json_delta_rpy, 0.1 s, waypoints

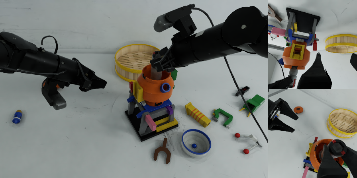R 424 -50 243, 56 52 -64, 69 -72 2, 30. L 433 122 171, 42 -64 -64, 78 62 -11, 63. Camera 14 19 515, 74 -1 -67, 0 -100 1

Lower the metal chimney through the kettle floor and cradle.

{"right": {"position": {"x": 0.2, "y": 0.0, "z": -5.7}, "rotation": {"roll": -0.6, "pitch": -0.1, "yaw": 0.4}, "grip": 0.27}, "left": {"position": {"x": 1.2, "y": -1.0, "z": -0.1}, "rotation": {"roll": -0.1, "pitch": 0.1, "yaw": 0.1}}}
